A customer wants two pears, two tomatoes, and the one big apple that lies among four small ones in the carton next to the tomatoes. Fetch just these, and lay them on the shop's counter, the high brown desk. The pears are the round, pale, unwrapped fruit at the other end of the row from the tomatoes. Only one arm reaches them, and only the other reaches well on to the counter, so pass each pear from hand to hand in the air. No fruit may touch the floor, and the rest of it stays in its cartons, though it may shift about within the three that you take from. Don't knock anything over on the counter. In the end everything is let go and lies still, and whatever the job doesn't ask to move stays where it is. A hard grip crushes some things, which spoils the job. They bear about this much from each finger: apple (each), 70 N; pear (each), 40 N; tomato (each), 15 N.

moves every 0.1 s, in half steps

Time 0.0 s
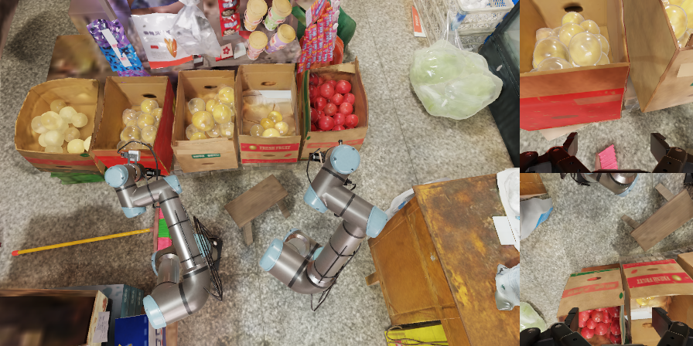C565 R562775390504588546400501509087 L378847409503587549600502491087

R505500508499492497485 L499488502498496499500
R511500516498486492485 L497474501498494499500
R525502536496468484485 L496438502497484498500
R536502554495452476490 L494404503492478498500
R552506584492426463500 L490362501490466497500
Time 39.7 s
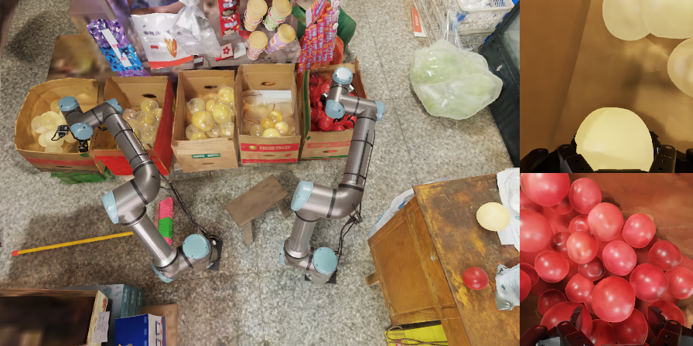C565 R582850485501600507558505419079 L290878447489598481480517597075

R498498496 L501480505500500500470
L505446512500502500470
L508418518503504499470
L508386518506520497490
L507360516512536495490
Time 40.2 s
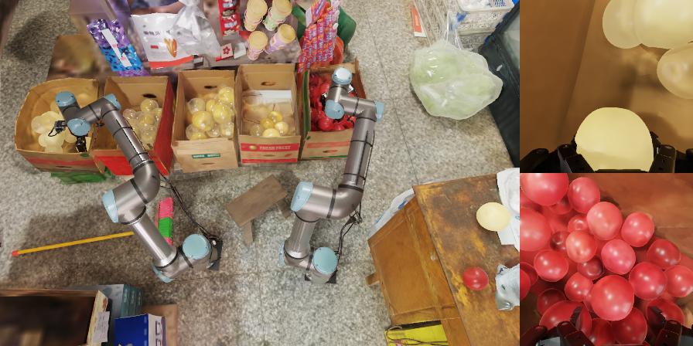C565 R582850485502600507558505419079 L291869449489598482483516597075

L501344505518564497490
L498336496523586497490
L493324484528610503490
L492310474532626509490
L494312471531630518490
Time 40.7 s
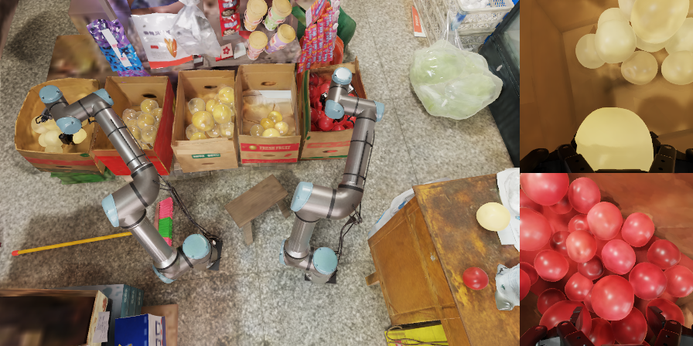C565 R582850485502600507558505419079 L290844448486599501529503596075

L496316467530628524490
L498348471522606525490
L500378477516584524490
L500418484510554518490
L501450491507532511490
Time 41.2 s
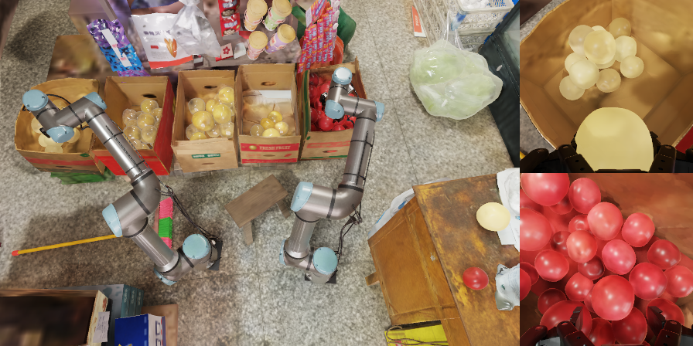C565 R582849485502600507558505419079 L290823444481596521572499569075

L500472496503516506490
L499486497502508504490
L500492500
L500494500
hold
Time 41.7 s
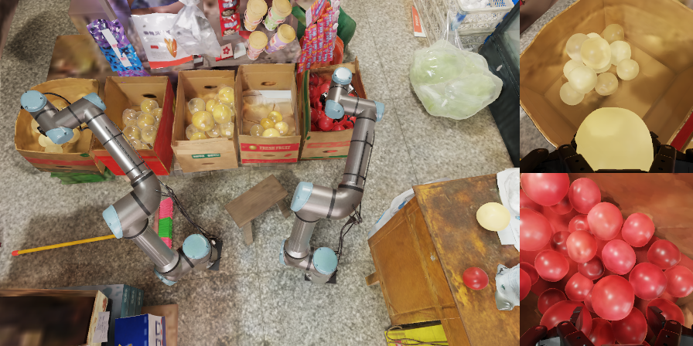C565 R582849485502600507558505419079 L290820443480595523576500565075

hold
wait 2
R500510500
R501520503
R502544504
R501564505
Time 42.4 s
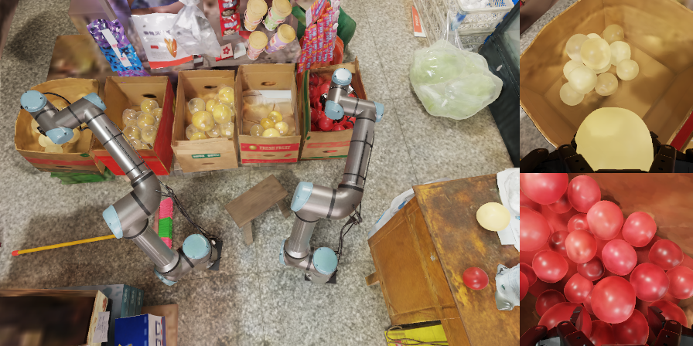C565 R582852485501600507558505419079 L290820443480595523576500565075

R501584505
R501596505
R501588503
R501578503
R500556500
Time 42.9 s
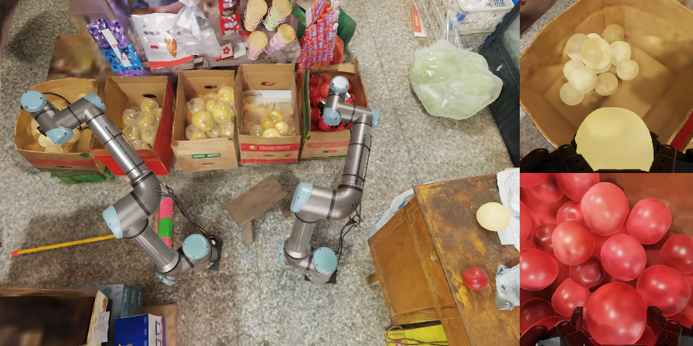C565 R582866486501600507558505419079 L290820443480595523576500565075

R500538500
R500520500500500500487
R500508500500500500487
R498502499500500500487
R498500499
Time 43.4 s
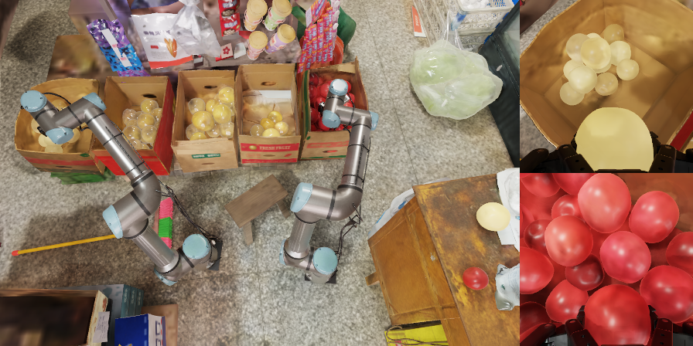C565 R582869486501600507558505419067 L290820443480595523576500565075

R499490497
R499480497
R500452496
R500428496
R499412495
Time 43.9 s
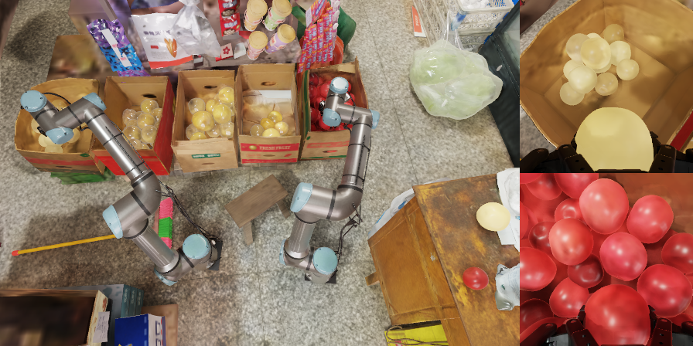C565 R582866486501600507558505419067 L290820443480595523576500565075

R500406493
R499418495
R499430495
R500452496
R499470497
